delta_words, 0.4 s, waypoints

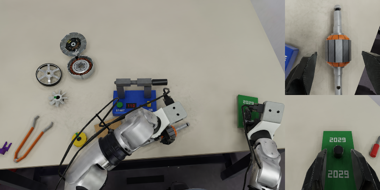R 341 629 302, 19 36 91, 98 0 -20, 35. L 69 625 241, 46 87 20, 41 0 -91, 61. Camera 687, 0 87 50, 100 0 0

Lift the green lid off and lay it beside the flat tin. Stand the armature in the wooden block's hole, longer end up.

R right 3 down 28 away 18 tipaway 0 open 1 L right 10 down 46 away 3 tipaway 0 close 1
